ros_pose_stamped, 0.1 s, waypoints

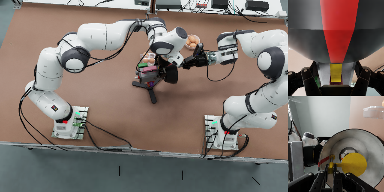R 305 -179 269, -28 96 2, -2 1 -100, 15. L 269 -45 235, -8 26 -96, -96 -28 0, 75. Camera -302 10 1276, 36 1 -93, 6 -100 1
right_pose: {position: {x: 0.3055, y: -0.1787, z: 0.2686}, orientation: {x: -0.695, y: -0.092, z: 0.106, w: 0.705}}
right_gripper: {position: 0.0145}
left_pose: {position: {x: 0.2690, y: -0.0452, z: 0.2353}, orientation: {x: -0.792, y: 0.596, z: 0.109, w: 0.081}}
left_gripper: {position: 0.0751}

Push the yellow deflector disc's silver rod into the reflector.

right_pose: {position: {x: 0.3054, y: -0.1783, z: 0.2686}, orientation: {x: -0.695, y: -0.095, z: 0.100, w: 0.705}}
right_gripper: {position: 0.0034}
left_pose: {position: {x: 0.2671, y: -0.0474, z: 0.2136}, orientation: {x: -0.791, y: 0.597, z: 0.110, w: 0.080}}
left_gripper: {position: 0.0348}
